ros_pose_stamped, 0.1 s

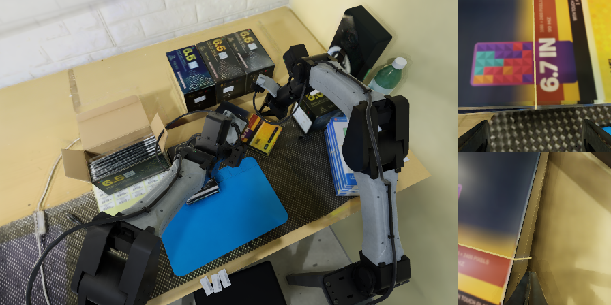R 521 -228 36, 18 59 -79, 79 -56 -23, 0. L 443 -108 39, 44 -52 -73, -76 -65 0, 66. Camera 107 16 701, 42 -14 -90, -32 -95 0
right_pose: {position: {x: 0.5214, y: -0.2279, z: 0.0364}, orientation: {x: -0.856, y: -0.402, z: -0.219, w: 0.239}}
right_gripper: {position: 0.0000}
left_pose: {position: {x: 0.4430, y: -0.1082, z: 0.0390}, orientation: {x: 0.845, y: -0.390, z: 0.331, w: 0.154}}
left_gripper: {position: 0.0655}

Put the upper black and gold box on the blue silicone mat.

right_pose: {position: {x: 0.5211, y: -0.2252, z: 0.0392}, orientation: {x: -0.855, y: -0.405, z: -0.220, w: 0.239}}
left_pose: {position: {x: 0.4425, y: -0.1082, z: 0.0383}, orientation: {x: 0.847, y: -0.390, z: 0.329, w: 0.152}}
left_gripper: {position: 0.0644}
